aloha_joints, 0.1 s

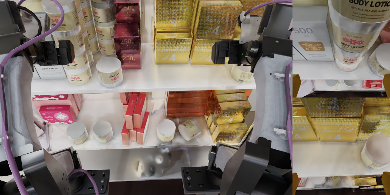R joints -22 51 59 -45 -16 -11, 271 -275 182, 82 -2 -57, -3 -100 -1, 93. L joints 19 52 64 -48 16 10, 271 267 198, 82 0 -57, 1 -100 1, 93. Camera -245 8 567, 67 -2 -75, -4 -100 0
[0.334, 0.910, 1.111, -0.844, 0.277, 0.182, 1.00, -0.378, 0.887, 1.037, -0.789, -0.283, -0.197, 1.00]

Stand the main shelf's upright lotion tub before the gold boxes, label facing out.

[0.334, 0.910, 1.111, -0.844, 0.277, 0.182, 1.00, -0.507, 0.845, 0.889, -0.573, -0.414, -0.302, 1.00]
